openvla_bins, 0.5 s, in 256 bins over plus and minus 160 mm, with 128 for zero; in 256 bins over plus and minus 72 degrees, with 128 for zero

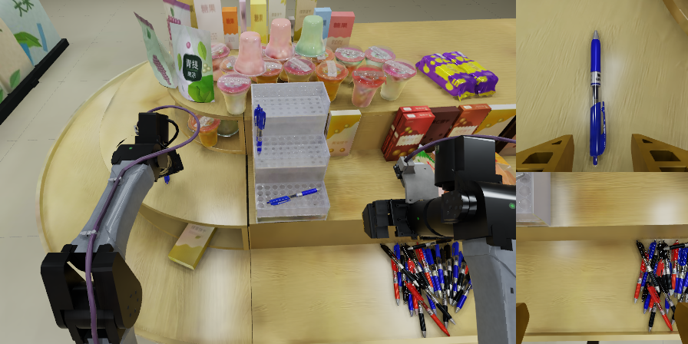R 268 92 535, 0 21 98, 100 -4 0, 93. L -261 -20 770, -23 2 97, 93 -30 22, 33. Camera 777, -1 -66 -75

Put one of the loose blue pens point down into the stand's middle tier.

128 128 128 128 128 128 255 123 123 148 128 131 131 88
